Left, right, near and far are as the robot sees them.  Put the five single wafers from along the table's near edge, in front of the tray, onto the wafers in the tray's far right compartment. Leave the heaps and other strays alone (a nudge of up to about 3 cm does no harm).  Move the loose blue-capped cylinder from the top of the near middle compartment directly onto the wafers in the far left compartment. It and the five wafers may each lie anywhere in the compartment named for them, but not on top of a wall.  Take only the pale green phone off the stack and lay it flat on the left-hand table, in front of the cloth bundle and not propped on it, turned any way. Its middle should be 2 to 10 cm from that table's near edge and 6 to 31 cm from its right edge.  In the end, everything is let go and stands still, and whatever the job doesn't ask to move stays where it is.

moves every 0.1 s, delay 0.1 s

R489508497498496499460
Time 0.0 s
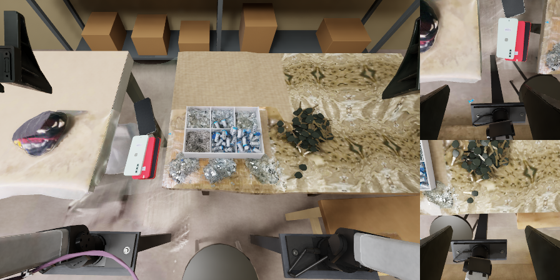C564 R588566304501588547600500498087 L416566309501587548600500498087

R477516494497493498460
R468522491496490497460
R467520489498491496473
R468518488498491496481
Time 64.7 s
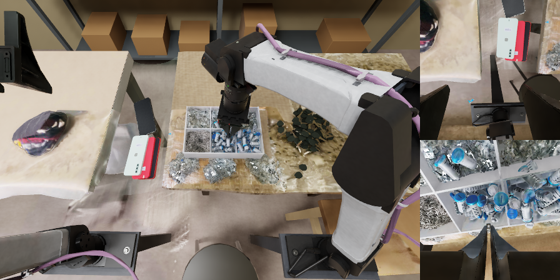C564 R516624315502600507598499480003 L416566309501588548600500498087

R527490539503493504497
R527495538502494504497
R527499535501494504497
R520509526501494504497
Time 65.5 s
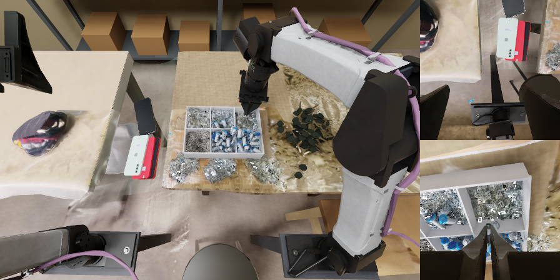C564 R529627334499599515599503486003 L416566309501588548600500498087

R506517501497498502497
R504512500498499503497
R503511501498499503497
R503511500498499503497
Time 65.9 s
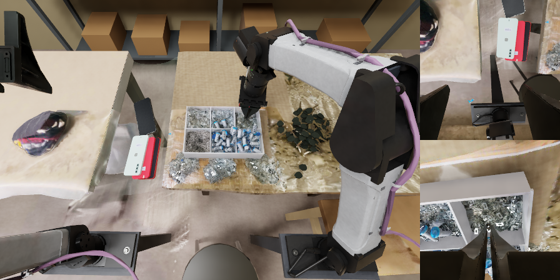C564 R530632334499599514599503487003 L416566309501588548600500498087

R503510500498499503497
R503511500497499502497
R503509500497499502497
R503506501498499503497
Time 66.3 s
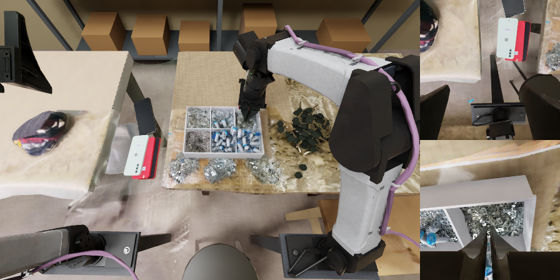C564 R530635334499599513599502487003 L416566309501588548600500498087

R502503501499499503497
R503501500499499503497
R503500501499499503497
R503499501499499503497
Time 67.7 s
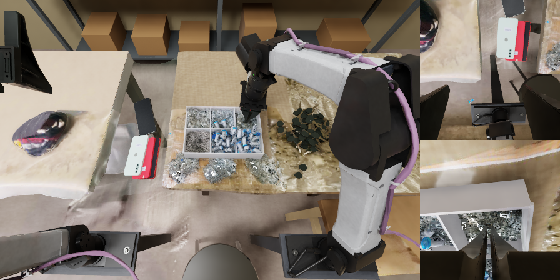C564 R531636334497599512599504487003 L416566309501588548600500498087

R499498501
hold
R499499501
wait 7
R499499501500500500522
R500499501500500500522
R499499502501500500517
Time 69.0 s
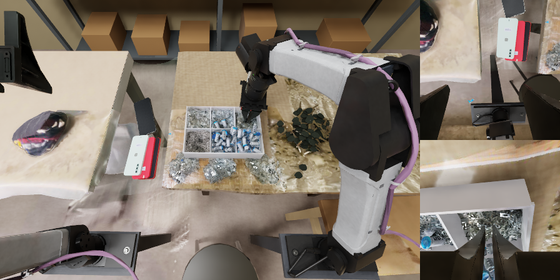C564 R531636334497599512599505487008 L416566309501588548600500498087

hold
hold
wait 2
R499486501501499500500
R499473501501498499500
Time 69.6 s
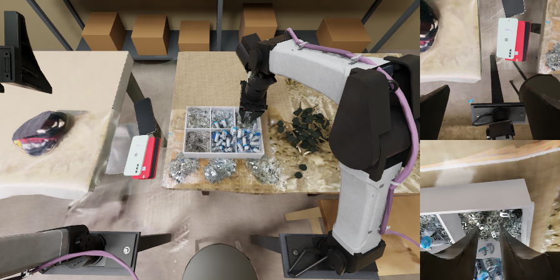C564 R531636334497599511599504487025 L416566309501588548600500498087

R496454500501496499500
R492441499503495498500
R482453492504494499500
R472471483505494498500
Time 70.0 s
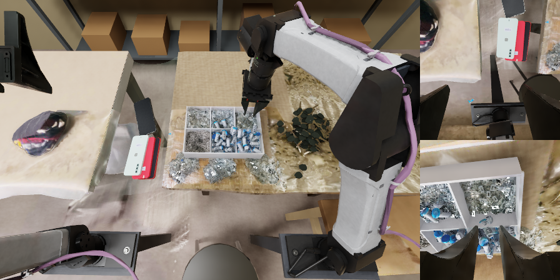C564 R531623333498600509599503489025 L416566309501588548600500498087

R467482474503494497500
R469484472504497497500
R475485476505499498500
R482486479505501498500
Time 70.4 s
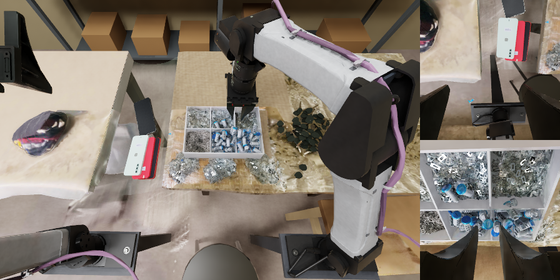C564 R519621326499600508600501498025 L416566309501588548600500498087

R486488482504502498500
R489491485504502499500
R494491489504502499500
R497493491504502499500
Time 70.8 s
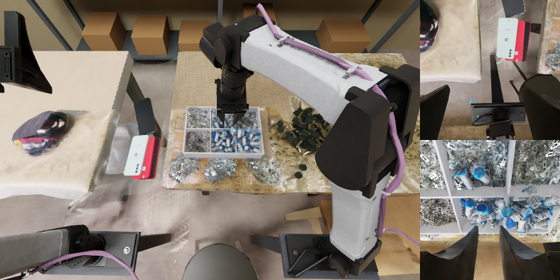C564 R514621321500600509600500499025 L416566309501588548600500498087

R498494493504501499500
R499495493504500499500
R498496492504500498500
R498496492503500498500
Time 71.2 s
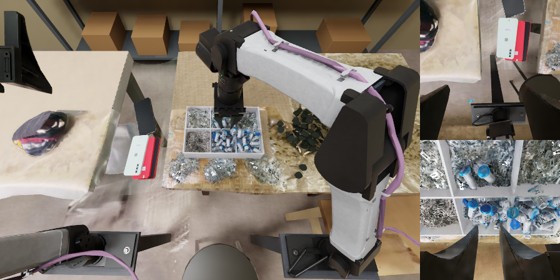C564 R513622320500600510600500499025 L416566309501588548600500498087

R498496492504500499500
R500495494504501499500
R502493494503501499500
R502489496503501499500
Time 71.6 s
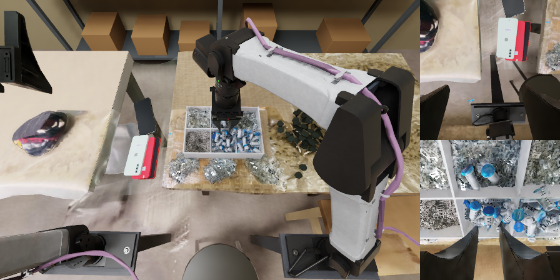C564 R511625319501600510600499500025 L416566309501588548600500498087

R502489496503501499500
R502489497504501499500
R502489497504501499500
R502489496503501499500
R502489496503501499500
R501489496503501500500
R501489496503501500500
R501489496503501500500
R501489496503501500500
R501489496503501500500
R502490497503500499500
R502493498
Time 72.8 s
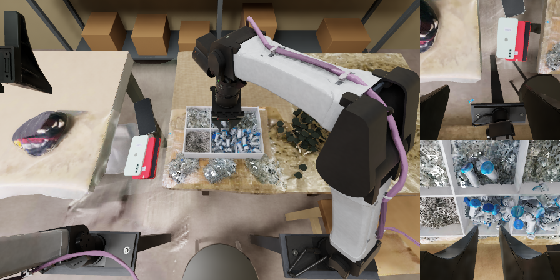C564 R511623318501599511600499500025 L416566309501588548600500498087

R502498499
R502501499
R502501498
R502501498
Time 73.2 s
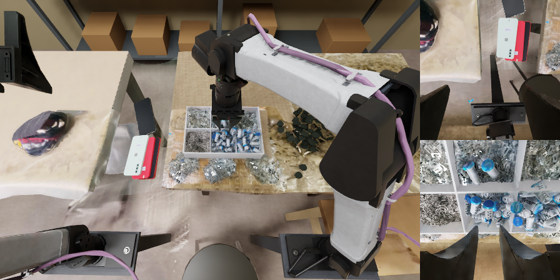C564 R511622318501599513600499500025 L416566309501588548600500498087

R502501498
R502501498
R502501498
R501501498
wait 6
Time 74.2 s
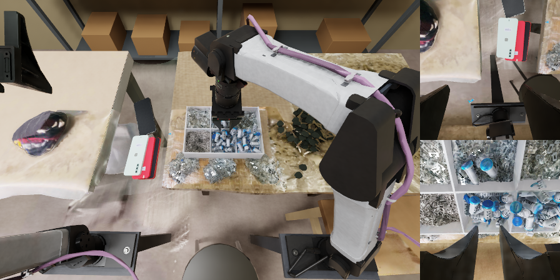C564 R512622318502599513600498500025 L416566309501588548600500498087

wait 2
R500502500
R500505499
R500506500
R498507501
R497507501501499501500
R498507501
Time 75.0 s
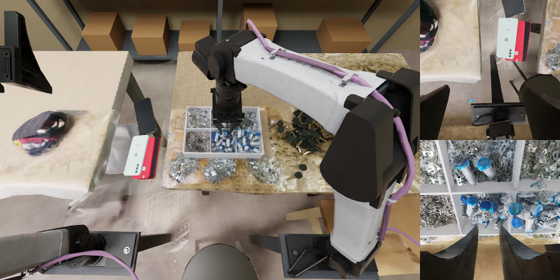C564 R512624317503599512600497500025 L416566309501588548600500498087

R498507501
R498507501
R498507501501498501500
R498507501
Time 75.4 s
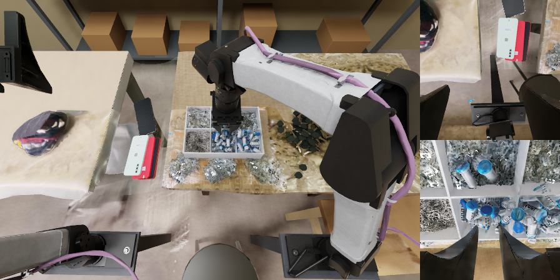C564 R512627317503599512600497500025 L416566309501588548600500498087

R498507502
R498506502
R499507501
R499508501
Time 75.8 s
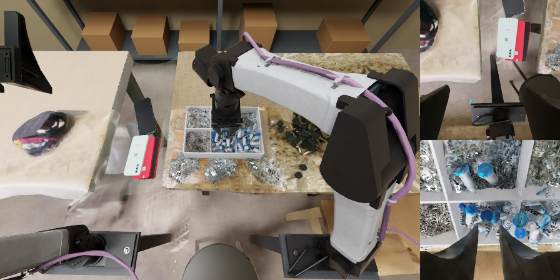C564 R512629317502599513600497500025 L416566309501588548600500498087

R499507502
R499507502
R499508501
R500509500
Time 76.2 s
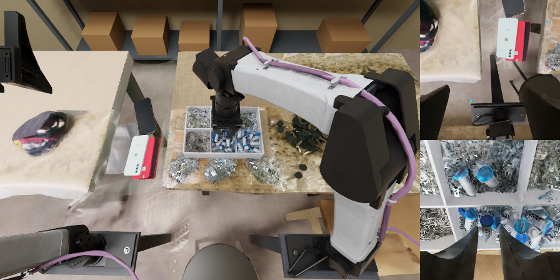C564 R512631317502599513600498500025 L416566309501588548600500498087

R500500500500500500500
hold
hold
R499500502
R499500502501500500475
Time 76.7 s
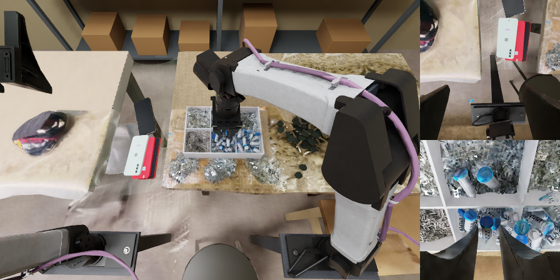C564 R512631317502599513600498500025 L416566309501588548600500498087

R498500502501500501475
R499500501500500500489
R499500500500500500489
R499500501500500500489
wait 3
R499500502
R499500502
R499500502
R499500501
hold
hold
R498489502502495501490
R497477503504490501490
R488472510507484503490
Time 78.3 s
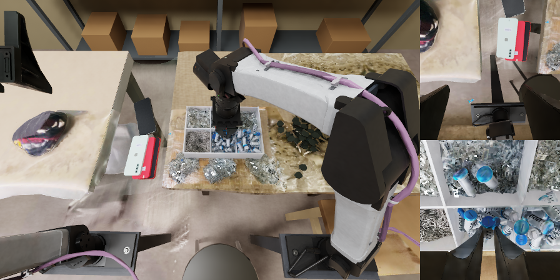C564 R512631316502599513600498501012 L416566309501588548600500498087

R479469518509479504490
R470476524510478504490
R467488527508477502490
R474505520504481499490
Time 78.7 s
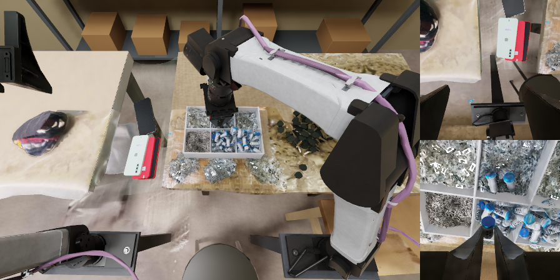C564 R505619322493597524598502518012 L416566309501588548600500498087

R476520519502481497490
R475521520502481497490
R477516518503483498490
R482521512502486498490
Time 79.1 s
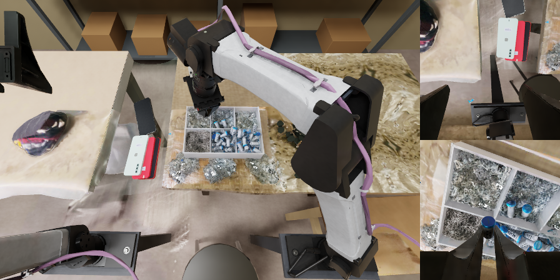C564 R496620330489595528594501534012 L416566309501588548600500498087

R487527508500489498490
R489530509500491499490
R490531507499493499490
R493526504499494499490
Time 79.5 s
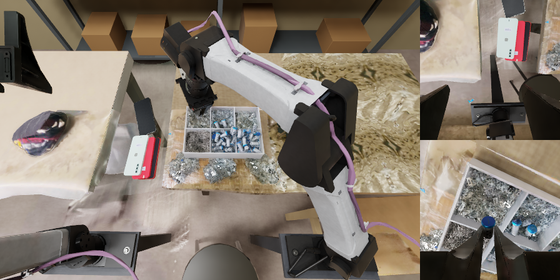C564 R492623333487595530591500542012 L416566309501588548600500498087

R495525501498495498490
R497525499497496498490
R498528497497497498490
R498529497497497498490
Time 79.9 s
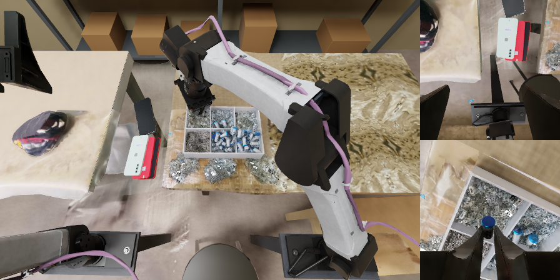C564 R490626335485594531590499544012 L416566309501588548600500498087

R501531495496497497490
R502530494495497497490
R502528494495497497490
R502526494496497497490
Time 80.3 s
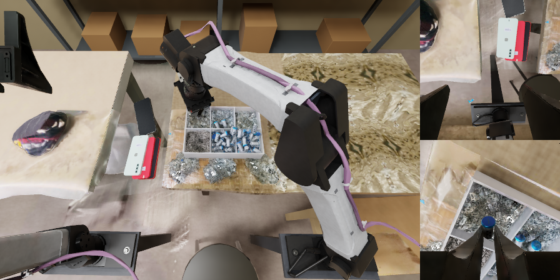C564 R490628335485594532589500545012 L416566309501588548600500498087

R502525494496497497490
R502524494495498497490
R502521495496498497490
R501521495496498498490
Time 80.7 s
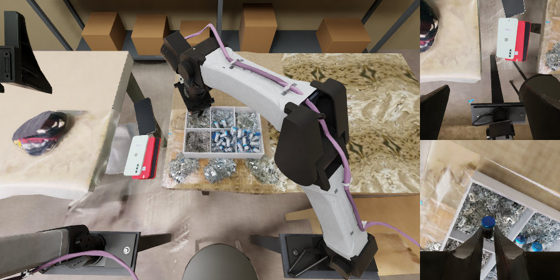C564 R490629335485594532589499545012 L416566309501588548600500498087

R501521495496498498490
R501521495496498497490
R502521495496498497490
R501521495496498498490
R501521495496498498490
R501521495496498498490
R501521495496498497490
R501521495496498497490
R502519495496498498490
R501516495496498498490
R501515495497498498490
